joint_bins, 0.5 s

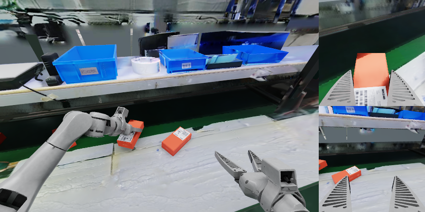R joints -127 3 9 -164 4 -18 7, 348 -263 217, 93 0 -36, 1 -100 3, 119. L joints 38 37 14 -113 -64 67 27, 616 186 82, 65 -19 -74, -27 -96 2, 104. Base. Camera 53 27 657, 81 -1 -58, -1 -100 0

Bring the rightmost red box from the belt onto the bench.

128 128 128 128 128 128 128 253 190 194 109 83 140 91 62 134 128 128 128
